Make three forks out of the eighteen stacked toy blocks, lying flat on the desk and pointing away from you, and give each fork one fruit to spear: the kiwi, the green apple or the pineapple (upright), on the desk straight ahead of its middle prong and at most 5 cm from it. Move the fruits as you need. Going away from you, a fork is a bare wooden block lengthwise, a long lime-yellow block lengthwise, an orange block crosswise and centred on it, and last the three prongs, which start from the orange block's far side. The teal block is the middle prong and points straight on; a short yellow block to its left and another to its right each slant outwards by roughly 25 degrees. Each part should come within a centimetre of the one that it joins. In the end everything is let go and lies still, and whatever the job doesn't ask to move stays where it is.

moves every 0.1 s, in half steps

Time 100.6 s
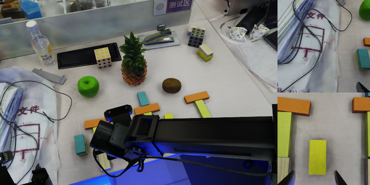C555 R487663322484586548595500531046 L427642294477557579596500528087

R503506503
R501504502
R502504501
R502504501
R502504501
R502504501
R502504501
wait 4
R497518510
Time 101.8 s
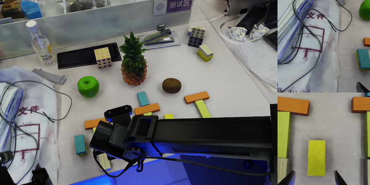C555 R487664323485586548595500530046 L427642294477557579596500528087

R495534519
R490552530500502500500
R485560533
R486548527
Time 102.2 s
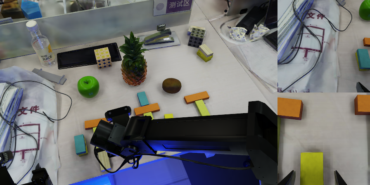C555 R487674328488586549596498528046 L427642294477557579596500528087

R489534518
R490514506497498503495
R492506500498498501495
R495502496
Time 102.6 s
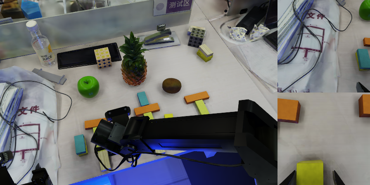C555 R486677330487586549596498528042 L427642294477557579596500528087

R497500497
R497500497
R497500497
R497500497498498501474
R497500497498498501474
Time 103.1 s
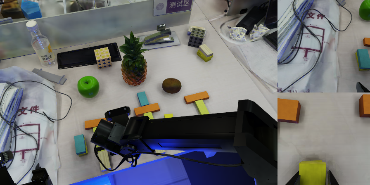C555 R486677330487586549596498528030 L427642294477557579596500528087

R497500497498498501485
R497500497498498501488
R497500497498498501488
R497500497498498501488
R498482499
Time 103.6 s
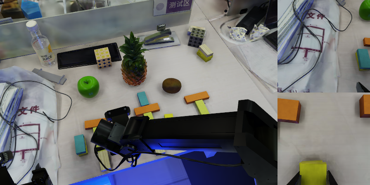C555 R486677330487587548596498529029 L427642294477557579596500528087

R498466501
R502460538500494500490
R505460572502488501490
R511476613502472499490
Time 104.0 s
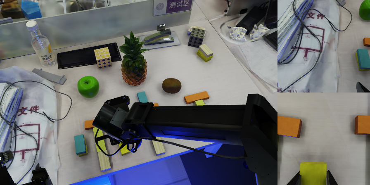C555 R486672338484588546594499534029 L427642294477557579596500528087

R509484633504456499490
R501492633504450501490
R499500626504450499490
R496508598502460499490
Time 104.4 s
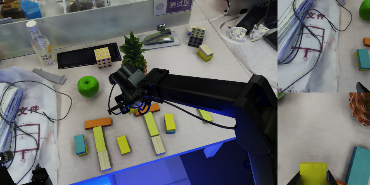C555 R488671363473587540583500556029 L427642294477557579596500528087

R497512580502468499490
R496530545502480501490
R499544518502490501490
R501540498
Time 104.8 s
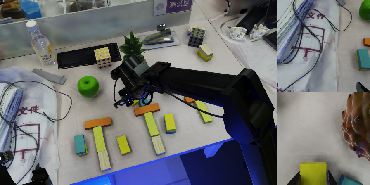C555 R489678371469588537576499565029 L427642294477557579596500528087

R504528493
R501510496
R498496501
hold
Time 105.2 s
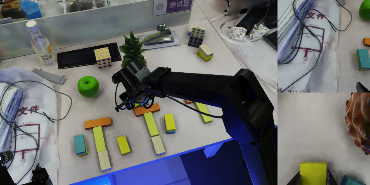C555 R489680371469587538576499565029 L427642294477557579596500528087

hold
hold
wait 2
R498498499500498500514
R498498499500498500508
